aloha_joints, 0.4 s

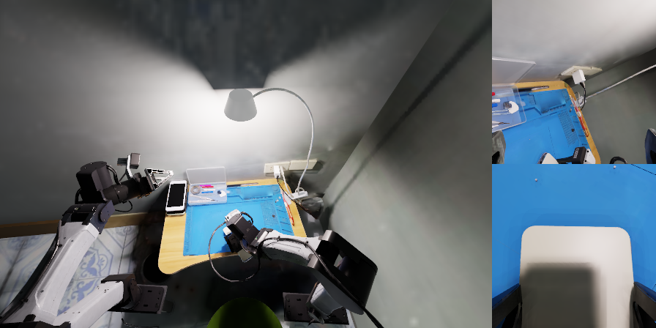R joints 55 94 42 -6 8 15, 231 -26 29, 42 35 -84, 62 -79 -2, 71. L joints 6 59 49 -17 50 -35, 311 214 289, 65 -70 -28, -25 -55 79, 92. Camera -57 -52 844, 62 0 -78, 4 -100 3
[0.104, 1.026, 0.863, -0.292, 0.875, -0.610, 0.94, 0.957, 1.645, 0.737, -0.101, 0.145, 0.257, 0.73]

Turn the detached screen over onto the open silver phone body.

[0.112, 1.018, 0.867, -0.319, 0.898, -0.601, 0.93, 0.955, 1.648, 0.717, -0.080, 0.176, 0.264, 0.31]
